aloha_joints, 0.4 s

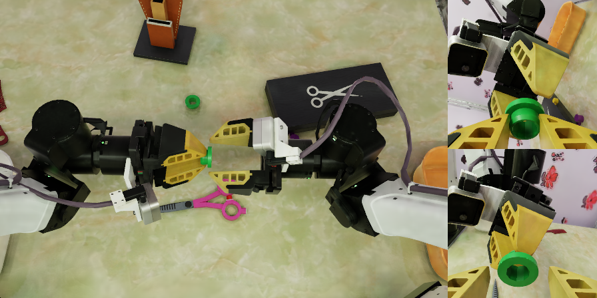R joints 30 88 27 56 -58 -13, 231 -10 187, 4 100 -4, 99 -3 16, 45. L joints -29 91 28 63 64 75, 230 17 190, -3 -100 0, -27 1 -96, 22. Camera 2 3 707, 42 -4 -91, -2 -100 4
[-0.500, 1.585, 0.482, 1.096, 1.124, 1.313, 0.23, 0.525, 1.529, 0.477, 0.977, -1.011, -0.234, 0.48]

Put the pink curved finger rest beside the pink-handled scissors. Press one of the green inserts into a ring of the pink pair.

[-0.500, 1.585, 0.482, 1.096, 1.124, 1.313, 0.00, 0.528, 1.511, 0.477, 0.967, -1.013, -0.231, 0.49]
